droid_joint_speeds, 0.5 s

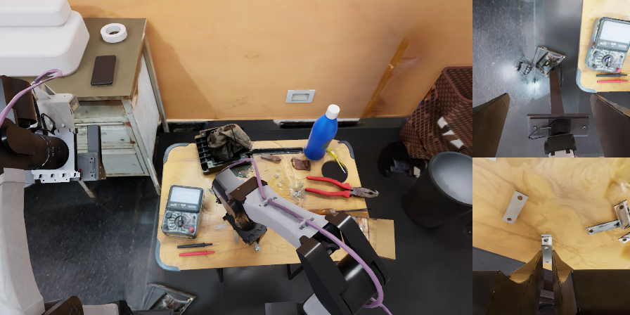R joints 35 96 57 -51 0 0, 196 -93 27, 0 -1 -100, 57 -82 0, 9. L joints 10 87 111 -88 6 9, 278 266 304, 46 -3 -89, -1 -100 3, 87. Camera -7 -30 847, 49 -3 -87, -5 -100 1

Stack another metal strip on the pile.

[0.00, 0.01, -0.04, 0.04, 0.00, 0.00, 1.00, 0.00, 0.00, 0.00, 0.00, 0.00, 0.00, 0.00]
